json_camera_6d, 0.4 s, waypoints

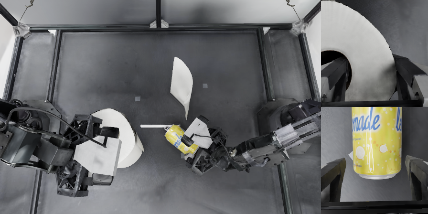R 108 131 717, -36 3 93, 61 -75 26, 69. L -124 117 493, 34 30 89, -11 95 -28, 46. Camera 799, 0 -28 -96
{"right": {"position": [0.108, 0.131, 0.717], "rotation": [-0.705, -0.664, -0.249, 0.613, -0.747, 0.257], "gripper": 0.069}, "left": {"position": [-0.124, 0.117, 0.493], "rotation": [0.934, 0.000, -0.358, -0.108, 0.954, -0.280], "gripper": 0.046}}

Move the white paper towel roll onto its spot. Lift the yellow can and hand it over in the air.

{"right": {"position": [0.093, 0.132, 0.763], "rotation": [-0.702, -0.668, -0.246, 0.619, -0.743, 0.253], "gripper": 0.069}, "left": {"position": [-0.124, 0.117, 0.492], "rotation": [0.934, 0.000, -0.358, -0.108, 0.954, -0.280], "gripper": 0.001}}
